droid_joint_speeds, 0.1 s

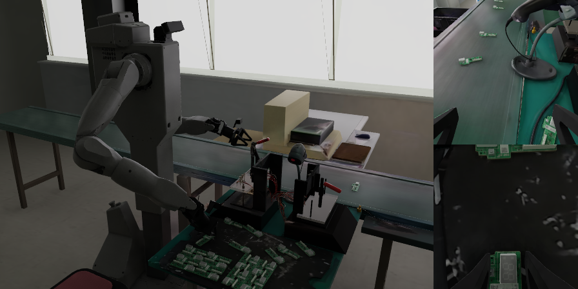R joints -8 -60 40 84 -17 -7 45, 465 -359 28, 21 54 -81, 93 -36 0, 33. L joints -30 4 4 -126 5 27 1, 455 250 229, 94 -1 -35, -1 -100 -1, 89. Camera 947 -1665 931, -31 89 -34, 94 33 0

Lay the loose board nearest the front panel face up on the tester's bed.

[0.36, -0.08, -0.27, 0.24, -0.52, -0.16, -0.58, 0.59, 0.00, 0.00, 0.00, 0.00, 0.00, 0.00, 0.00, 0.01]
